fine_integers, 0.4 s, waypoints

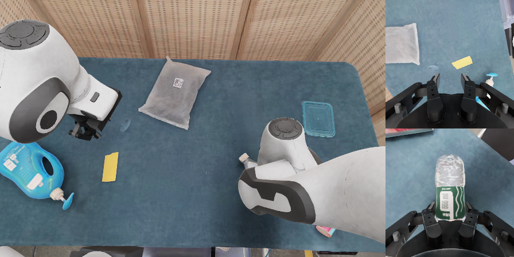R 333 -232 33, -19 -17 -97, -70 71 1, 59. L 387 265 234, 0 0 -100, -97 25 0, 45. Camera 168 -4 834, 38 4 -93, 14 -99 1
33277,-23235,3277,11050,-26764,1243,5937,38727,26528,23417,19249,-24781,-44,4484

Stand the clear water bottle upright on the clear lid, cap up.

40305,-27832,13771,12472,-29785,-2017,1987,38729,26529,23417,19260,-24781,-42,4486
